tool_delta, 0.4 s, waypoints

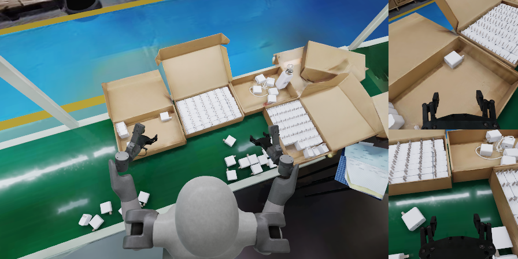R 363 1093 417, -23 58 78, 96 2 26, 70. L -237 1088 423, 32 56 76, 92 1 -39, 70. Camera 1219, 1 92 38, 100 -1 0

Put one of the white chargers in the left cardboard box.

L488630506458503528500
